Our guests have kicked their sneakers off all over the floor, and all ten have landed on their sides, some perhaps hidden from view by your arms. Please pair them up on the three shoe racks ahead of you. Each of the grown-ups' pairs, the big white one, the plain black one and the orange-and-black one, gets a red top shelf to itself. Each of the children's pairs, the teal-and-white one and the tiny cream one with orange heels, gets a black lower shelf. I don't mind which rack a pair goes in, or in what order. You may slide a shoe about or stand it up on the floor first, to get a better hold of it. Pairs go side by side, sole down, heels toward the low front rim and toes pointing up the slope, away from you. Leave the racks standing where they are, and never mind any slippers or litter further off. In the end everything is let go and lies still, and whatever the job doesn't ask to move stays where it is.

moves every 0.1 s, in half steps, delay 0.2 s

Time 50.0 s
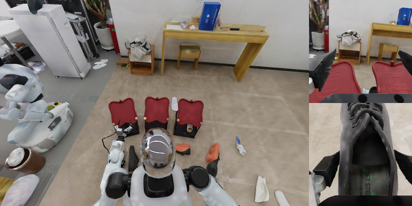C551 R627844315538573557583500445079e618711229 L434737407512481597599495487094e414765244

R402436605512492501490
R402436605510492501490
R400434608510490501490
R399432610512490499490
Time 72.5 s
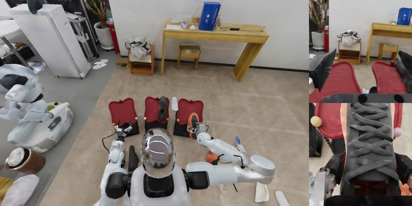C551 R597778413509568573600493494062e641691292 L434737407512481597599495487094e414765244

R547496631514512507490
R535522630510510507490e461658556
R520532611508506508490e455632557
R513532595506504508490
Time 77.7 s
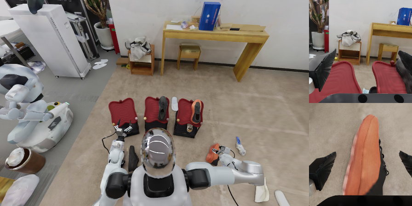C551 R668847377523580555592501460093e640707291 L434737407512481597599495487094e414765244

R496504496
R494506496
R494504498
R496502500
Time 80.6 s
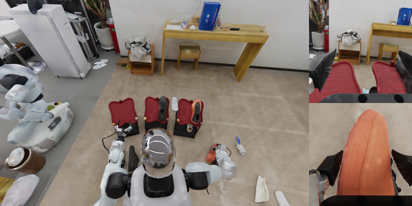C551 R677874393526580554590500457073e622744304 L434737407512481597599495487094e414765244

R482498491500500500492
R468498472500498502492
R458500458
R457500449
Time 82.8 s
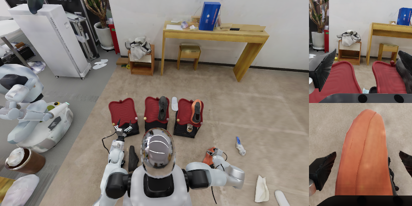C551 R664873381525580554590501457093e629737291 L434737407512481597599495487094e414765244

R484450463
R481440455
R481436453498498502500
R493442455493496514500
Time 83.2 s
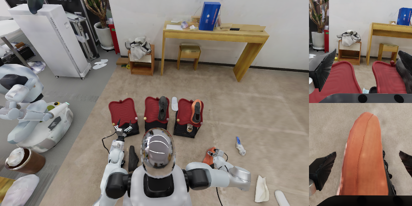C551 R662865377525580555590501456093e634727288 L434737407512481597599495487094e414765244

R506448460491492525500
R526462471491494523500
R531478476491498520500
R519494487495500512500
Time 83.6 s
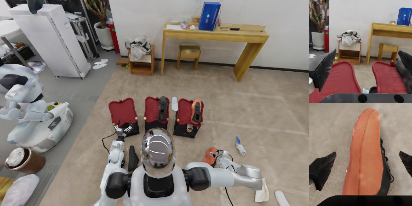C551 R660855369512585552590512459093e639712287 L434737407512481597599495487094e414765244

R514498495
hold
hold
hold
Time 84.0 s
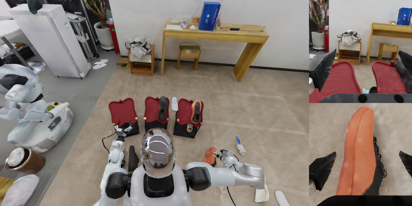C551 R663853367506587550590517459093e640709287 L434737407512481597599495487094e414765244

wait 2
R498516508
R497528518
R496544536500498500500
R499552546
R501546544
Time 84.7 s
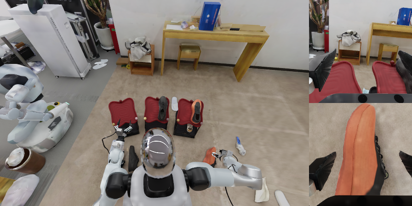C551 R662857368506587549590516460093e639714287 L434737407512481597599495487094e414765244

R500538534
R502534526
R503534524
R503534524
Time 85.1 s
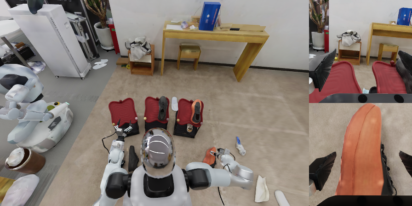C551 R663866375505587549590517460093e635727289 L434737407512481597599495487094e414765244

R503534524
R501534524
R501536524
R503536524
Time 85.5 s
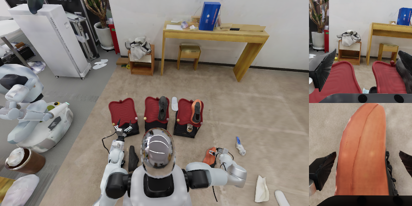C551 R663872379505587549590517460093e630735293 L434737407512481597599495487094e414765244

R503536524
R503528520
R501520516
R504508508500500500460
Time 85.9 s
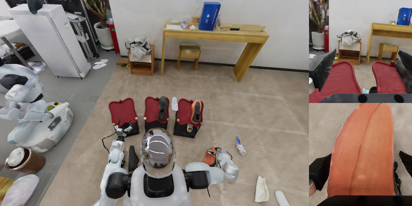C551 R663879383505587549590517460093e624743299 L434737407512481597599495487094e414765244

R502502504500500500460
R502498502500500500460
R498498504500498500460
R500474504502498500460
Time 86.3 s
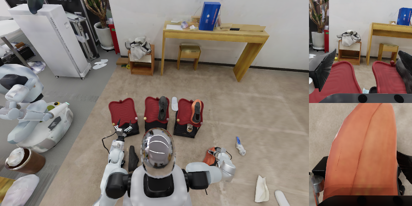C551 R664881384505587549590517460080e622746302 L434737407512481597599495487094e414765244

R500450504502500500460
R504432502
R506430500
R504456502
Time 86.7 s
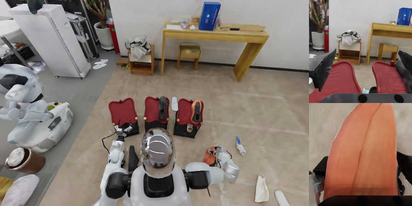C551 R663876384505587549590518460079e625742299 L434737407512481597599495487094e414765244

R502482502e507492486
R500496500e498504492
hold
hold
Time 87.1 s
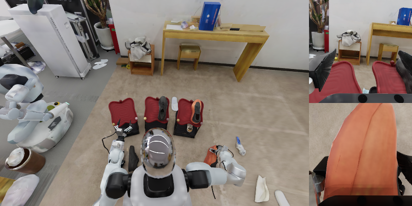C551 R663869384505587549590517460079e630735294 L434737407512481597599495487094e414765244

R502496504
R502496504
R502498502
R504498502
R504498502
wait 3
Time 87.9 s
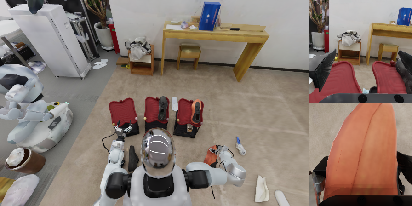C551 R663869385505587550590517460078e630735294 L434737407512481597599495487094e414765244

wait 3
R490500497499492490490
R482498495497486482490
R457498487498474466490
R443498483497464452490
R421502475493458448490
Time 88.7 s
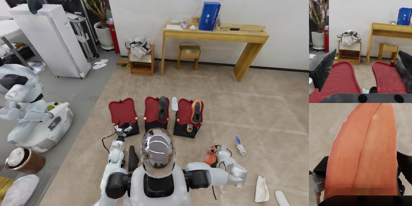C551 R663868385512586550594506466078e631734293 L434737407512481597599495487094e414765244

R417502477493456446490
R419500479495456446490
R419502477495458446490
R415506477493458444490
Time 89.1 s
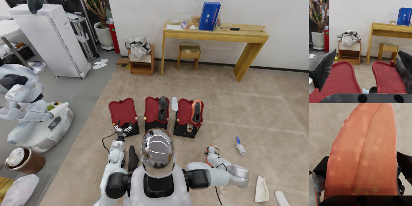C551 R652866382532579553594465494078e632732291 L434737407512481597599495487094e414765244

R415506479493458444490
R419506481495458446490
R423506480495458446490e462558492
R439518480495466456490e458558492
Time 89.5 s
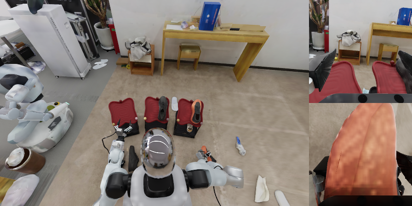C551 R639865378546563562568430522078e628739291 L434737407512481597599495487094e414765244

R453532479496476466490
R477538485497486478490
R486542493499494490490
R496528500
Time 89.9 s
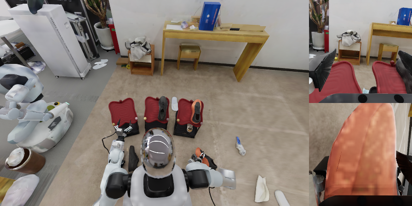C551 R629869375548551571538415536078e621749291 L434737407512481597599495487094e414765244

R496520500
R498508500500498500516
R498500500500498500516
R500494502502500500515
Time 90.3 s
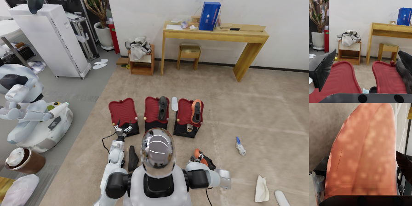C551 R628874375548550572535414537078e617753292 L434737407512481597599495487094e414765244

R502492502502500500506
hold
hold
hold
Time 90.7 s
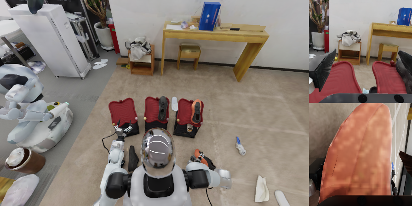C551 R628873376548550572535414536093e617753292 L434737407512481597599495487094e414765244

hold
R491498489
R485496481
R476492465
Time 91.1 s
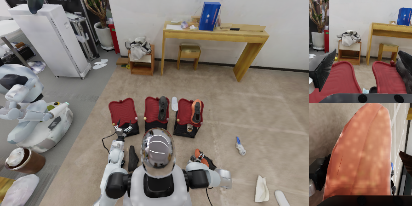C551 R628873376548550572535414536093e617753291 L434737407512481597599495487094e414765244

R471486454
R467480446
R465476444496500502500
R467454444493500512500
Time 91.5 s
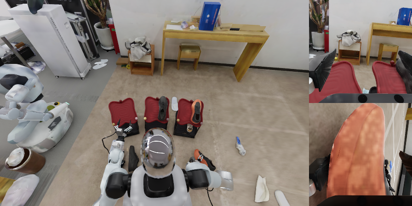C551 R623870370548549573535413535093e619751289 L434737407512481597599495487094e414765244

R471430446493498522500
R495418442489496543500
R512422433484496561500
R549444423478496571500
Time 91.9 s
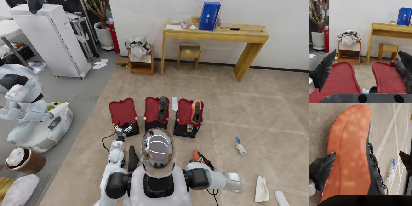C551 R617860359541558571546420539093e628738285 L434737407512481597599495487094e414765244

R565472418475494581500
R587488417478494575500
R597498415478494571500
R578506434483494549500
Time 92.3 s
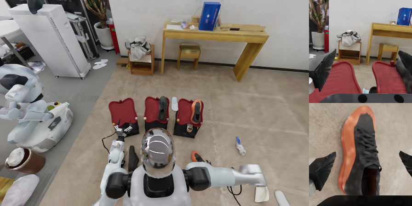C551 R620852345497579562580465548093e641706288 L434737407512481597599495487094e414765244

R559506453488496535500
R536508474493500516500
R517508489
R498504494
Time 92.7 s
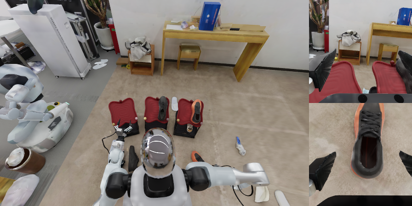C551 R632851335468579553585499553093e641702289 L434737407512481597599495487094e414765244

R498504496
R498504496
R498504496
R498502496
hold
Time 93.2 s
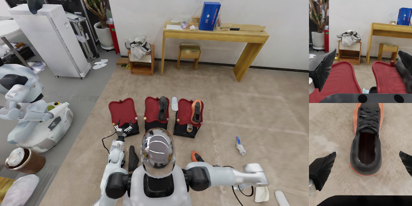C551 R633852334468579553585500553093e641703288 L434737407512481597599495487094e414765244

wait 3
R495512510500504500500
R491526520500508500500
R484540535502510500500
R481546545502512500500
R481542543502508500500
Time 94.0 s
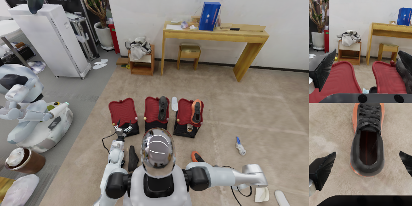C551 R632856335470579553587500550093e640706288 L434737407512481597599495487094e414765244

R484534537
R490530531
R488530531
R488530529e487540485
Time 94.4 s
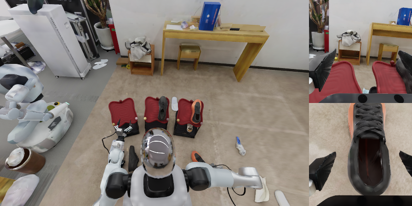C551 R629864341472579554589500546093e639715286 L434737407512481597599495487094e414765244

R488530529e485542485
R492530528
R491530525
R493522526
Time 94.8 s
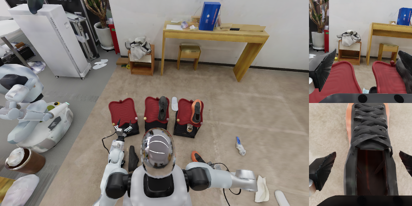C551 R626870346472579554589500546093e636722284 L434737407512481597599495487094e414765244

R493516522
R497508512502500500460
R500502508502500500460
R502498504500500500460
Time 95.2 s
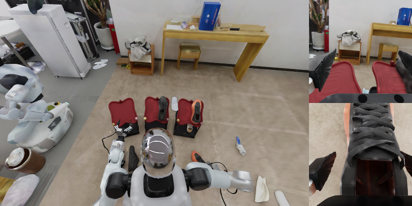C551 R625874349472579555589500546090e634728285 L434737407512481597599495487094e414765244

R498498504500500500460
R496498504500500500460
R496498504500498500460
R496476502500498500460
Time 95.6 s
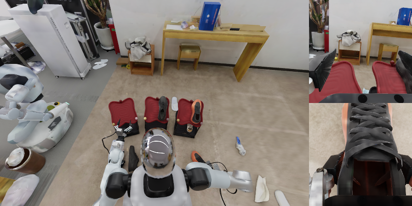C551 R625875350472579555589500545066e634728285 L434737407512481597599495487094e414765244

R496456502
R504424502e528424496
R510402503e532398504
R510410505
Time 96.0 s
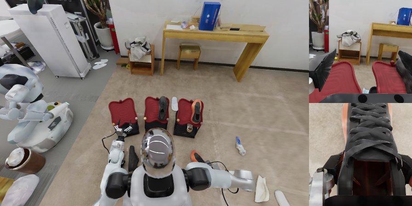C551 R623869350471579554589501546065e636722285 L434737407512481597599495487094e414765244

R504430502
R502464500
R504484502
R504496502
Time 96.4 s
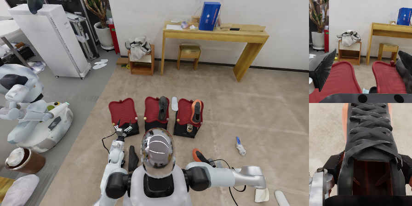C551 R624855350472579554589500546065e640707286 L434737407512481597599495487094e414765244

R504496504
R506496504
R506496504
R506498504
R504498502
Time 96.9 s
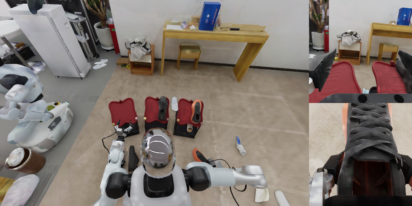C551 R624854350472579554589500546065e641706287 L434737407512481597599495487094e414765244

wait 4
R491484512502504500490
R481468523504506500490
R455434544508510502490
R441410557512514505490
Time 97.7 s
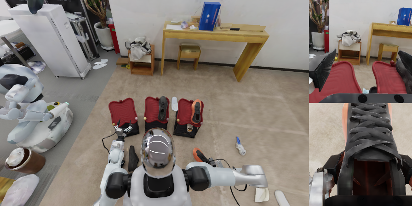C551 R624852352473578556590499544065e641703288 L434737407512481597599495487094e414765244

R426390568514514505490
R422386570514514503490
R418384571514514505490
R418382573514516505490
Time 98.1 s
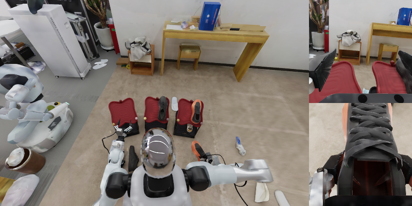C551 R615834364480573565594496533065e641691292 L434737407512481597599495487094e414765244

R420382573514516503490
R418380575516514505490
R415380577516514505490
R419380577516516503490
